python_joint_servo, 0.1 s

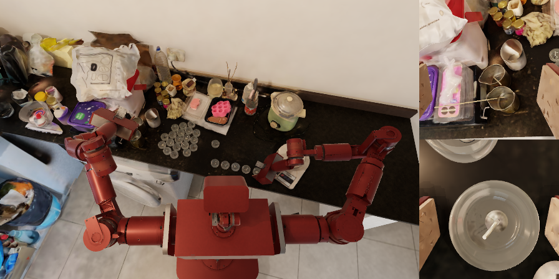R joints 5 56 -11 -121 76 59 32, 310 -198 22, 21 36 -91, 86 -51 0, 57. L joints -20 68 -49 -116 -75 135 -47, 410 368 384, 77 3 -64, -28 -88 -38, 57. Camera -110 32 1137, 48 1 -88, -1 -100 -1
right.servo_j([0.084, 0.979, -0.191, -2.114, 1.331, 1.034, 0.560])
right.gripper.move(0.057)
left.servo_j([-0.349, 1.179, -0.863, -2.023, -1.303, 2.349, -0.816])
left.gripper.move(0.057)

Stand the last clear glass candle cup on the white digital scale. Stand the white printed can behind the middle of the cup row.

right.servo_j([0.146, 0.979, -0.200, -2.116, 1.386, 1.027, 0.554])
right.gripper.move(0.058)
left.servo_j([-0.269, 1.170, -0.733, -1.962, -1.178, 2.247, -0.870])
